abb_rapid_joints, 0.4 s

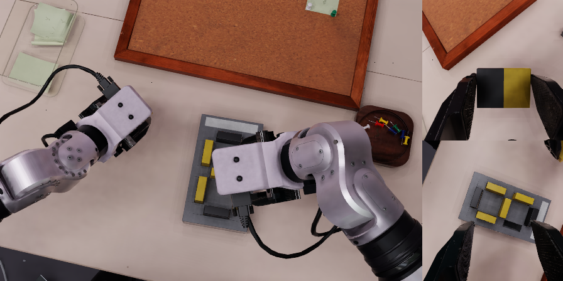R joints -88 -58 61 -5 30 27 76, 273 -49 163, -10 49 -87, 92 39 11, 51. L joints -48 59 -49 -14 -64 42 19, 354 129 60, 71 -25 -66, -54 -80 -27, 47. Camera 143 -37 844, 23 5 -97, 23 -97 0
T_ROB_R: MoveAbsJ [-87.7,-58.3,61.3,-4.8,29.7,26.9,76.5], vmax, fine, tool0;
T_ROB_R: g_MoveTo 50.9;
T_ROB_L: MoveAbsJ [-47.5,59.5,-48.8,-14.0,-64.3,41.7,19.0], vmax, fine, tool0;
T_ROB_L: g_MoveTo 47.4;

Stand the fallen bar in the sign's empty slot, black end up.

T_ROB_R: MoveAbsJ [-93.5,-57.9,65.5,-4.6,32.2,28.2,76.3], vmax, fine, tool0;
T_ROB_R: g_MoveTo 52.2;
T_ROB_L: MoveAbsJ [-42.2,65.1,-53.3,-23.4,-44.0,25.5,14.2], vmax, fine, tool0;
T_ROB_L: g_MoveTo 36.5;
